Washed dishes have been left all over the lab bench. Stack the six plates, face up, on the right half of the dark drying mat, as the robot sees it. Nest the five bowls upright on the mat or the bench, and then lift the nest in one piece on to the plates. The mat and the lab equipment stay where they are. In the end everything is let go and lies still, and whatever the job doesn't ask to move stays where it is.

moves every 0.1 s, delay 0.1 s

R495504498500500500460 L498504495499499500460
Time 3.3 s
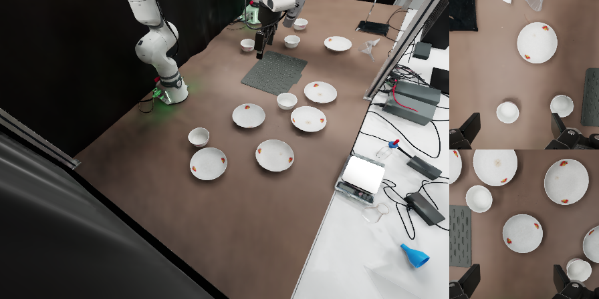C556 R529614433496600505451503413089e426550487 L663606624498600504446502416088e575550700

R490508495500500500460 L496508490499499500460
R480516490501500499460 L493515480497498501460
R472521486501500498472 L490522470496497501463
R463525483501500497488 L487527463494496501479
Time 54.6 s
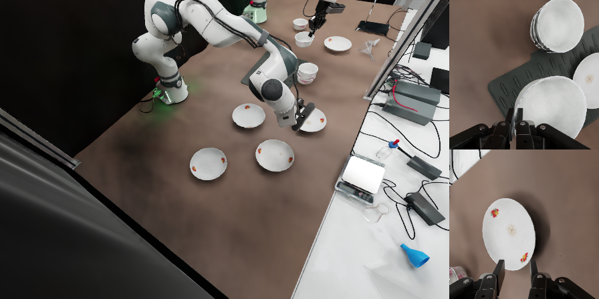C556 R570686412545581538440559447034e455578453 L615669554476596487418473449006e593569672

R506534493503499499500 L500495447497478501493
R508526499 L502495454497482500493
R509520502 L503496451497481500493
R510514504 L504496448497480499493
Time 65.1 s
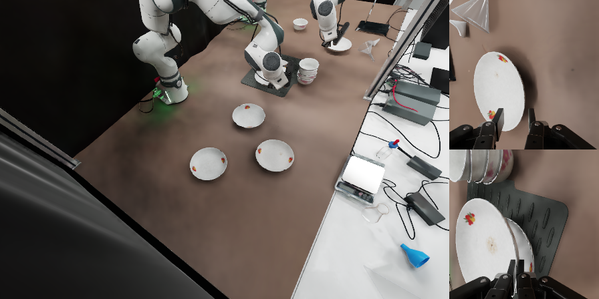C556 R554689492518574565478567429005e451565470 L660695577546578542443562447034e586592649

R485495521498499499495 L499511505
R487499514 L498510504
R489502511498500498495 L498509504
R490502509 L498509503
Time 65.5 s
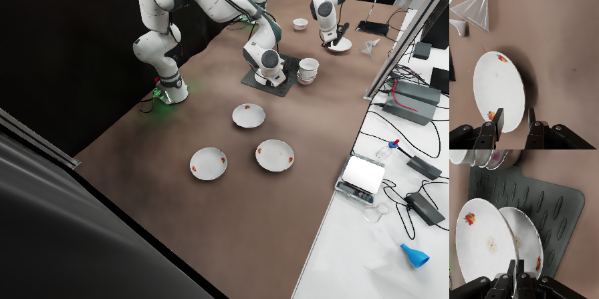C556 R551691498515574566480567429005e451564472 L661696577546578542443563447034e587592649

R492502509 L498509503
R494499508 L498507504
R496500506 L498504504
R497502505 L499500503
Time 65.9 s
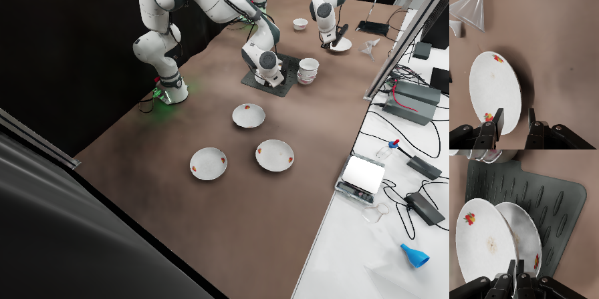C556 R549693499515574565482567428005e451564472 L661698578546579541442562447034e587592649

R498504505 L499497502
R498504505 L499495501
R498502505 L499495501
R499499505 L499496501
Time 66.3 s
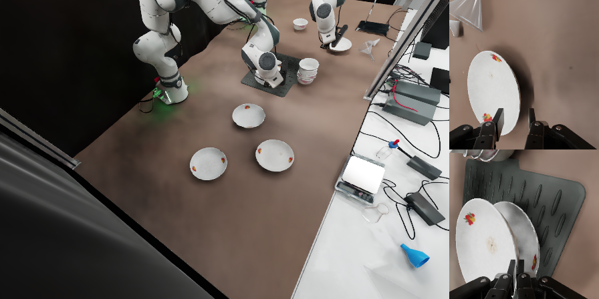C556 R549695499515574565482567428005e452565472 L661699578546579541441562447034e587592649

R499497504 L499497501
R499495504
R498495503
R497495502
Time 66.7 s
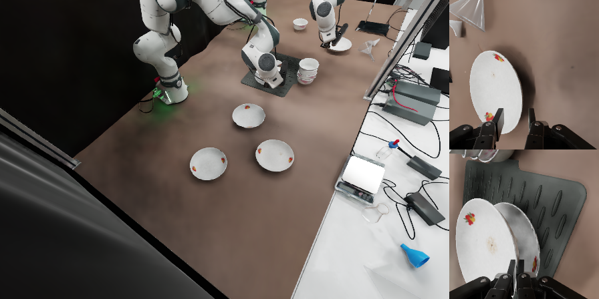C556 R550695500517574565481567429005e453565472 L660698578546579540441562447034e586591650

R496495500
R496495499
R496496498
R497498498
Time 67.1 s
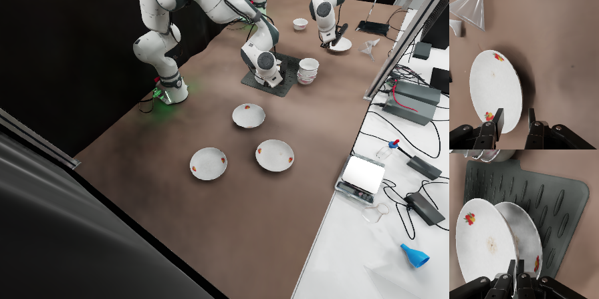C556 R549694501517574565481567428005e452564473 L660698578546579541441562447034e586591650

R499499499
hold
hold
R501502499
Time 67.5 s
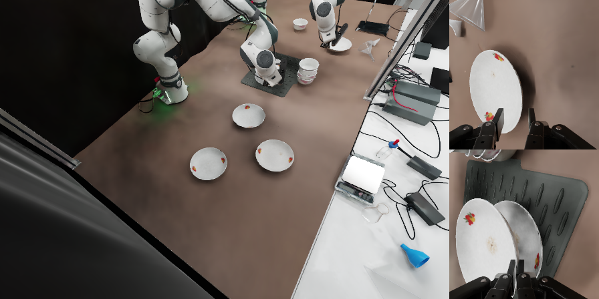C556 R548694500517575564481566428005e451563474 L660698578546579541441562447034e586591650

hold
hold
R501501501
R501501502
R501501502
R501501501
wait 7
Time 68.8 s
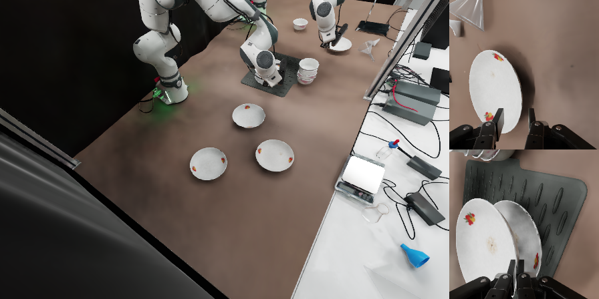C556 R548694500517575564481566428005e451563473 L660698578546579541441561448034e587591650

hold
R502499500
R502499500
hold
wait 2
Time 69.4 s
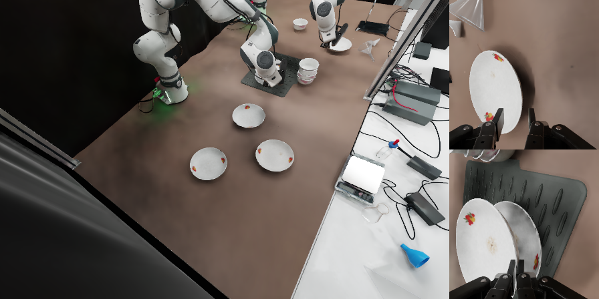C556 R549694500517575564481567428005e451563473 L660698578546579540441561447034e587591650

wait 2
R499506502498499501495 L505510503
R499511504496499501495 L509519505
R499519504496499501495 L513526509
R499526502495499500495 L516529510
R499527499496500500495 L516528510
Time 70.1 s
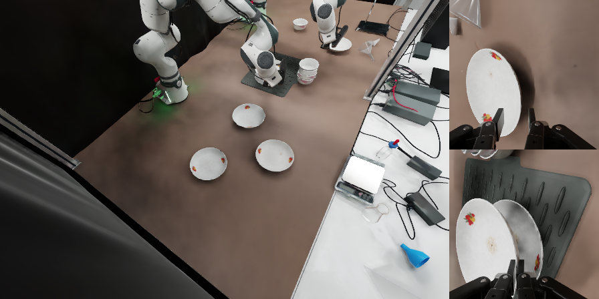C556 R549696502516575564481566428005e453564473 L662702580545579541441561447034e588592649

R499526497496500500495 L516524509
R500520495497500500495 L514517507
R501515495 L511512505
R502509496497499499495 L509506503
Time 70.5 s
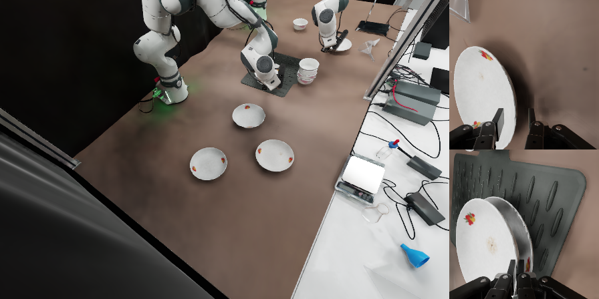C556 R548702502516576564480565427005e456567472 L665709583543580542440560447034e591595649

R502506497497499499495 L507503501500501497500
R501504497497499499495 L506501501500501497500
R501503497497499499495 L506500500500501497500
R500502497497499499516 L506500500500501497500
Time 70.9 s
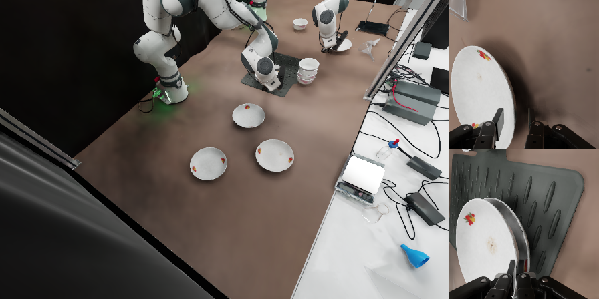C556 R548704502516575564480566427005e456568471 L666710584543580542440560447034e591596649

R500500497497499499516 L506500500500501497500
R499495493497499499516 L505500500500502497466
R497490489497499500506 L503501500499501498466
R492481481 L501501500499501498467
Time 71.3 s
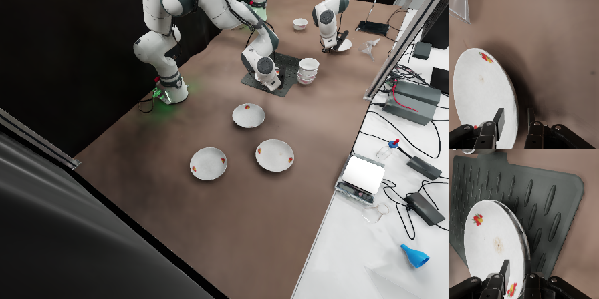C556 R549703502517576563481565427021e456568471 L667710583545580541440561447025e591596649

R487472473 L499500501500500499483
R480467466 L498493501500500499494
R475465460 L497486501500499499494
R472469460 L497480501500499500494
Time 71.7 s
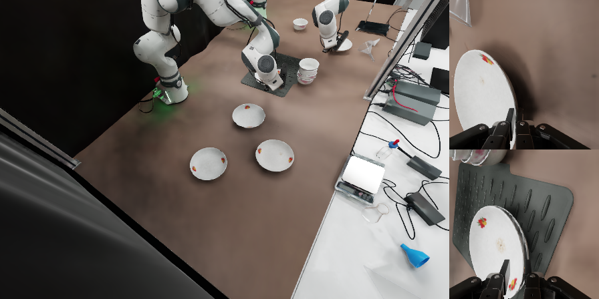C556 R550697495518576563482565426021e453565472 L668710583546579541441561448006e591596649

R468477458498501503513 L495470501500501500494
R465484458498501503513 L493461501
R462489457498500503513 L491453501500503500494
R465493467498499503500 L490456504501503501494
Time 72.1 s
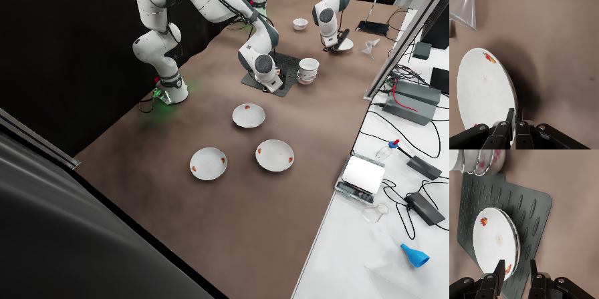C556 R546689483519576562481565427034e447562472 L668707581547579539441561447005e590594649

R465495466498499503500 L486450506502507501494
R465497465497499503500 L482446506503510501494
R463497461497499502500 L479441506503512500494
R467497467498499502500 L481448506503511500494
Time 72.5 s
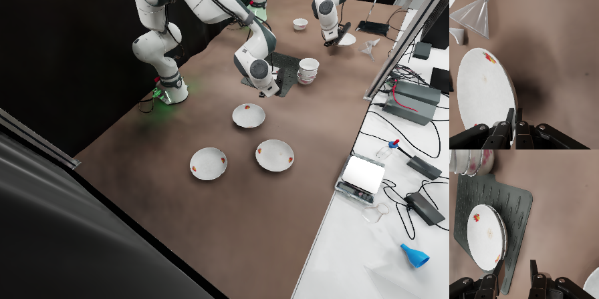C556 R541688472519576562480565427034e444560470 L666697580549579536439561450005e588588652

R466497465 L477448505502512500494
R466498464498499502500 L475450503502514501494
R465498460498499502500 L472449501502516501494
R470497467 L476456503502514501495
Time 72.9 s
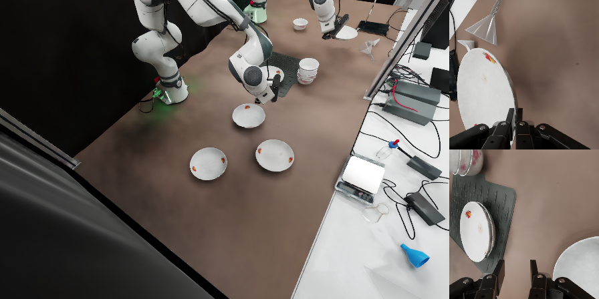C556 R534688461520577561479564426034e442560468 L660685578553579531434562457005e584579657

R471497465 L470459501501514500495
R471497463499499503500 L465463499501515500495
R470497459499499503500 L459464496501517499495
R474498466 L465468498502515499495
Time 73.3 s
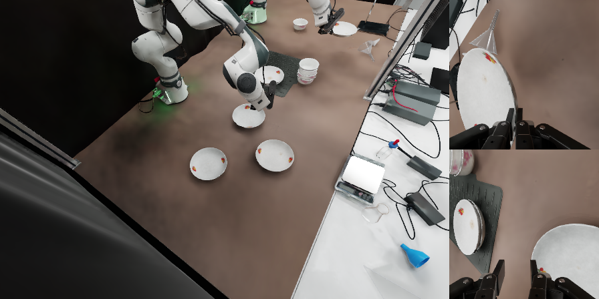C556 R528687450520577560478563426034e440560466 L653677575557579524429562466005e579571662

R474500465499500502500 L463470497502515499495
R474503464 L462473496502516499495
R472504460 L458474493501518499495
R475505466 L465477496501515499495
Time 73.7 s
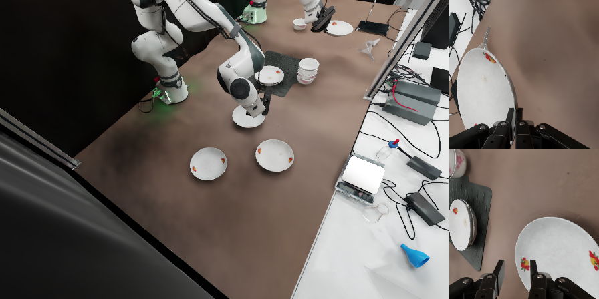C556 R523686439521578559477562425034e438560464 L641673571560578516425562477005e575567665

R475506464 L463478496501515499495
R475508462 L463479495501516498495
R473509458500499503500 L459479493501518498495
R477508465 L466480496501515498495
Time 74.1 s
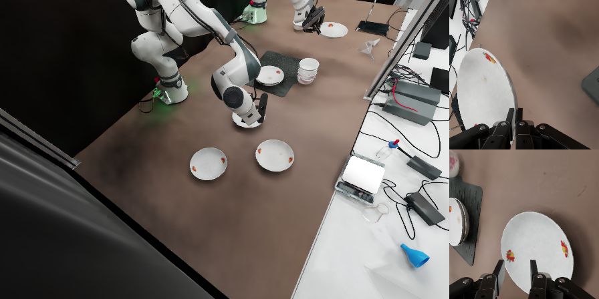C556 R517686428521579558477562425034e437562460 L630671567562578506423562487005e571564668

R478510467 L464480495501516498495
R478511468 L464481494501517498495
R477513466 L460481492501519498495
R480512473 L468481495501515498495
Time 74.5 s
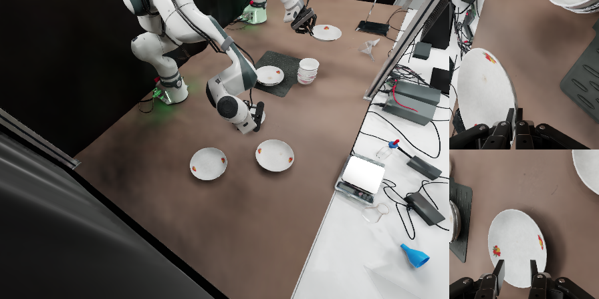C556 R513688418521579558476561425034e437564456 L618671563563578497422563499005e568562670

R484517482 L467481495501515498495
R487521491 L465480493501516497495
R489525497 L461481491501518497495
R490521498 L469481494500514497495
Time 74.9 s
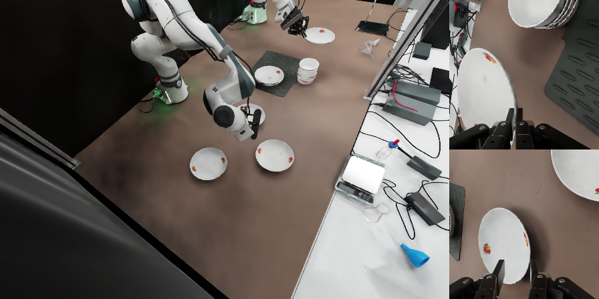C556 R510691413521578558476562425034e437567452 L607671559562578488423563511005e566560671

R491519499 L467481494500515497495
R493516500 L466480492500516497494
R494515501 L461480490500518497495
R494512501 L470479493500514497495
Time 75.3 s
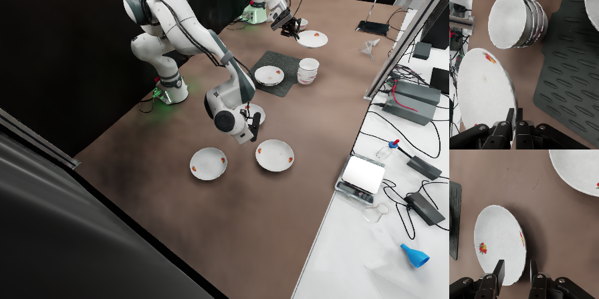C556 R510695414520578560476563426034e438569450 L596671555559578479426563522005e564560672

R494510501 L468480493500514497495
R494509501 L467480491500515496495
R494508501 L463480489500517496495
R494507501 L468480491500514497495
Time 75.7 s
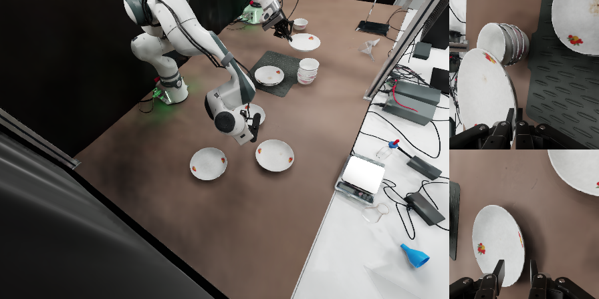C556 R510696414520578560476563426034e439569450 L584671551556577471430563532005e562560672

R494507501 L471481492499513497495
R495505501 L477482493499511497495
R496502501 L480483493499510497495
R497500501 L483484494500509497495
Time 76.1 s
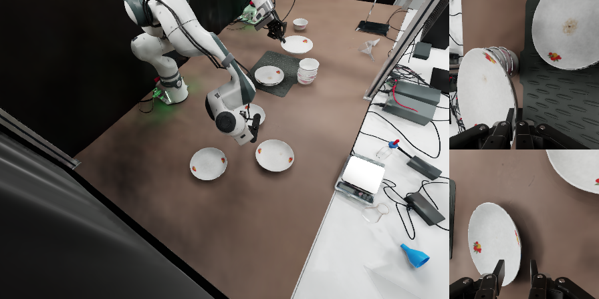C556 R509698414518579559476562425034e439570450 L574671548553577464434564540005e561559672

R498499500 L486484495500508497495
R499498500 L489484495499507497495
R499498500 L491485495499506497495
R500498500 L493485495499505497495
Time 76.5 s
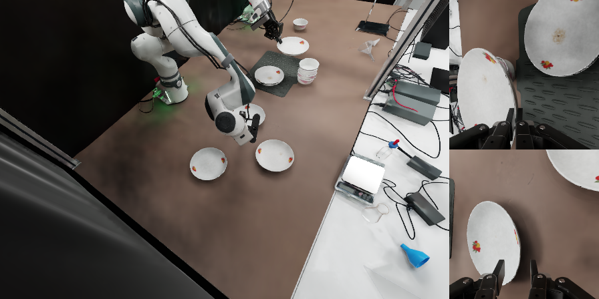C556 R508698414518579559476562425034e439570449 L570671547551577460438564545005e560559672

L493485495499505498495
L492486495500505498495
L494486495500504498495
L497486496500503498495
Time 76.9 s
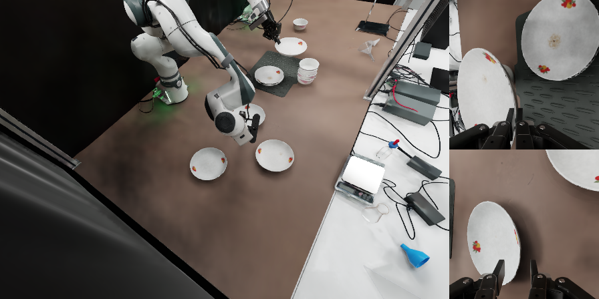C556 R508698414518579559476562425034e439570449 L567671546549577459439564547005e560559672

L499486496499502498495
L500486496499502498495
L501486496499502498495
L501486497499502498495
L501487497
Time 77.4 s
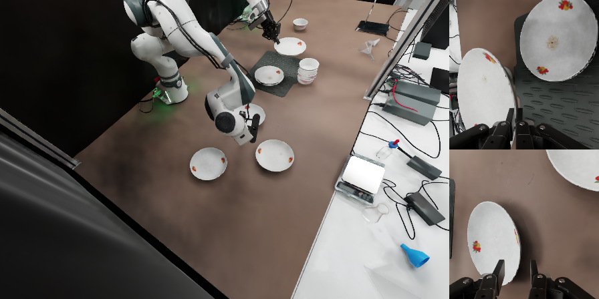C556 R508698414518579559476562425034e439570449 L566671546549576458440564548005e559559672

L501487497
L502489499
L503492500
L503496502
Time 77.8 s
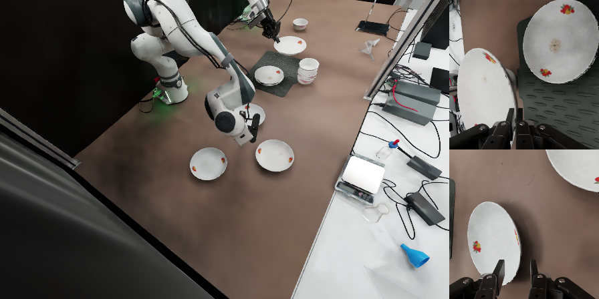C556 R509698414518579559476561425034e439569450 L566668544549576456442566548005e559559672

L503500502
L502503503
L502503503
L501503503
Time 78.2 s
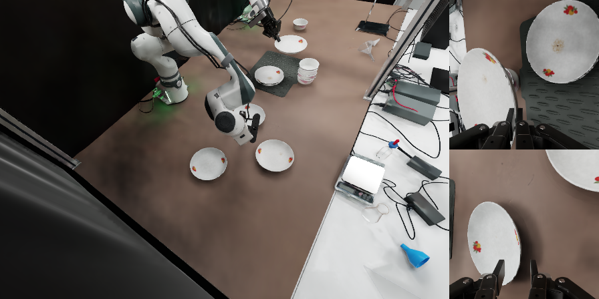C556 R509698414518579559476561425034e439569450 L566666544549575456442566548005e559559673

L500503503
L500502502
hold
hold
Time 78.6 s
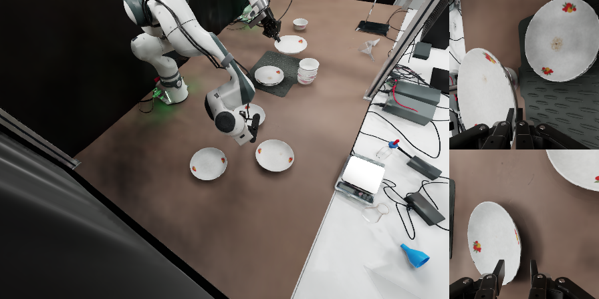C556 R508698414518579559476562425034e439569450 L566667545550575457442566548005e559559673

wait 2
L495499497
L489498495500502500495
L478497491500505500495
L469496487500507500495
L461499482500510501495
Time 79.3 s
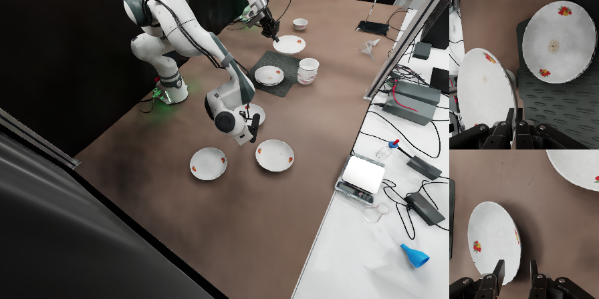C556 R508698414518579559476562425034e438569450 L563667545549576456443566549005e559559673

L455503477500512501495
L461506478500511501495
L465522477500512502495
L469536477500513503495
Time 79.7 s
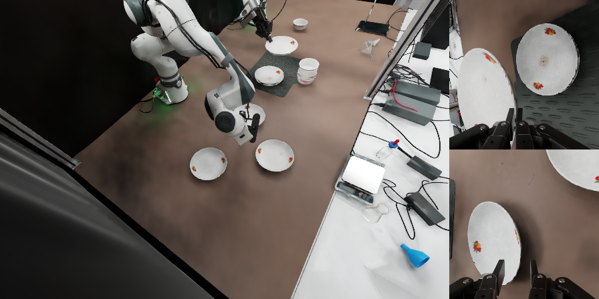C556 R508698414518579559476562425034e438569450 L553666543545575452449566555005e558559672

L472544478501513503495
L478549480501512504495
L483548482500510504495
L487543483499508504495
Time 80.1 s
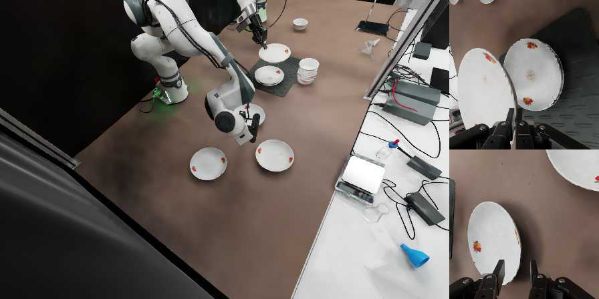C556 R508698414518579559476562425034e438569450 L547675540538576447457565562005e558562667

L490532485499505504495
L491526486499503504495
L491521487498501504495
L491519488498500503495
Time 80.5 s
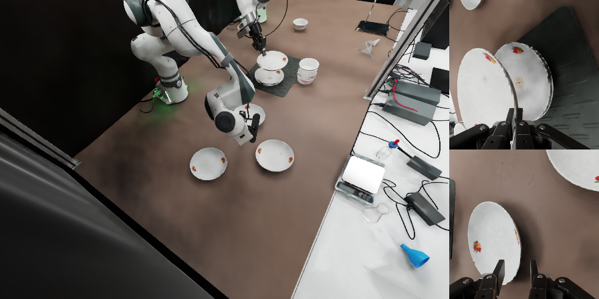C556 R508698414518579559476562425034e438569450 L546684539535577446460564566005e560566662

L491519489498500503495
L491519489498500503495
L492516489498500503495
L492516489498499504495
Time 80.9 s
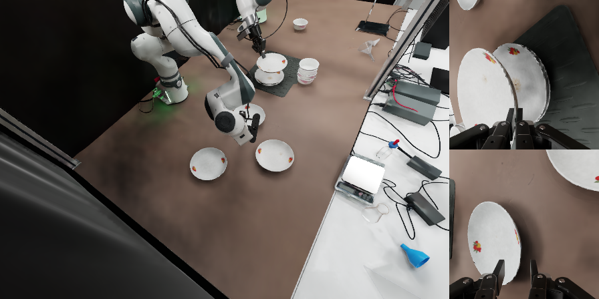C556 R508698414518579559476562425034e439569450 L546687539535576446460564565005e560568661

L493516489498499504495
L493517490499500503495
L492515490499500503495
L492513490499500503495
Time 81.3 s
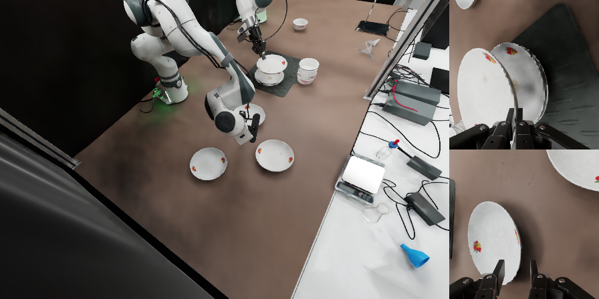C556 R508698414518579559476562425034e439569450 L546690539535576446460564565005e560569659

L492510490498500503495
L492509490498500503495
L492508490498500503495
L493508492499500503495
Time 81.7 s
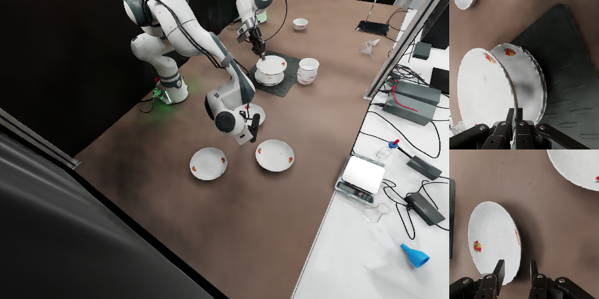C556 R508698414518579559476562425034e439569450 L545691538534576445460565565005e559570658

L495507494
L498504496
hold
hold
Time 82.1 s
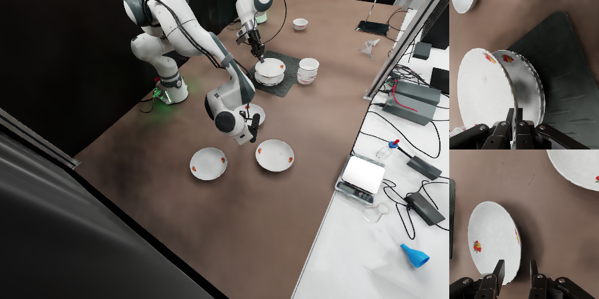C556 R508698414518579559476562425034e439569450 L544693536532577445458564565005e559572657

L501497501
L501497502
L501498503
L501498503
L501498503
L501498503
L501498503
L501498503
L501498503
L501498503
L501498503
L501498503
L501498503
L501499503
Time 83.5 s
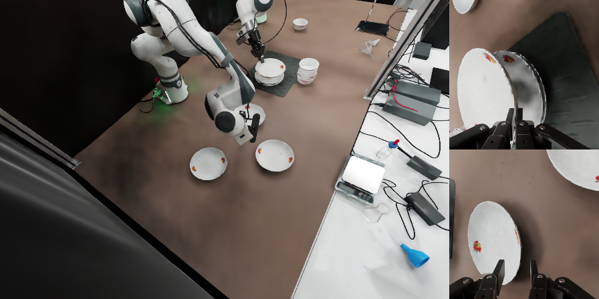C556 R508698414518579559476562425034e439569450 L544693536532577444458564564005e559572656

L501499502
hold
hold
hold
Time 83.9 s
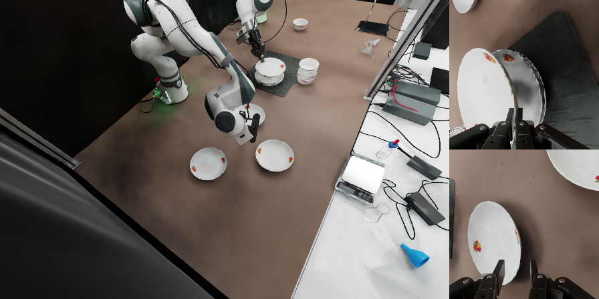C556 R508698414518579559476562425034e439569450 L544692537532577445458564564005e559571657

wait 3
R502508505 L498507498
R504516511500501500500 L498513497499500499495
R506524517 L499521497
R508532520 L499529497
R510533519 L499532496
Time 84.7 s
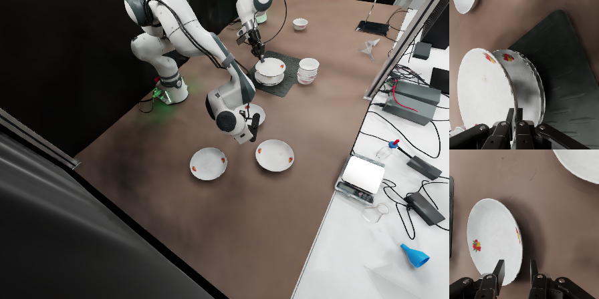C556 R508700417517579559476561425034e439569450 L544693537532576443459565564005e559572657

R512532517 L499532495
R513526513500503497500 L499526493
R513520509500503497500 L500520490
R512515505500503497500 L499514488
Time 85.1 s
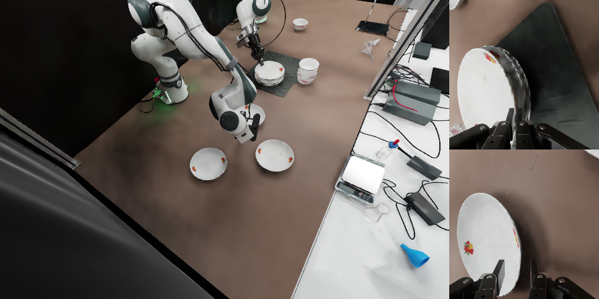C556 R509707422515580559475560424034e441571450 L544700539532577444459564565005e559574655

R511511502500503497500 L499510487
R510509501500503496500 L499509487
R510508500500503496500 L499509488
R510508501500503496500 L499508488499499499516
